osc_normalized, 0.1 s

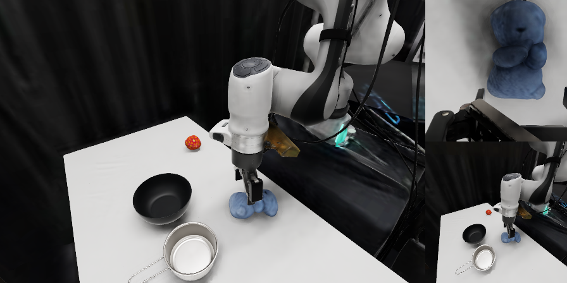R 439 67 91, -2 0 -100, 33 94 -1, 84. Camera 723 355 533, -44 -70 -56, -83 55 -3

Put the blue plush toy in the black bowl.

[0.000, 0.000, 0.000, 0.000, 0.000, 0.000, -1.00]
